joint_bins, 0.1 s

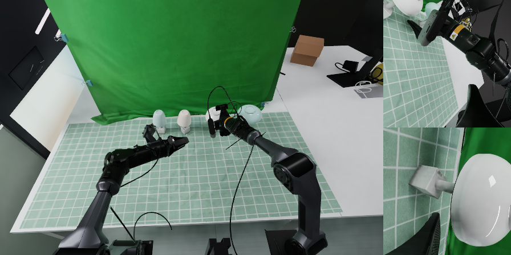R joints 26 121 -94 -38 18 -48, 552 -74 146, 79 17 -59, 57 16 80, 99. L joints -2 71 -51 -83 56 32, 302 104 304, 47 -85 -26, -23 -40 89, 32. Camera -84 70 855, 64 0 -77, -3 -100 -2

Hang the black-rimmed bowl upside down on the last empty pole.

127 118 140 126 127 130 255 128 128 128 128 128 128 81
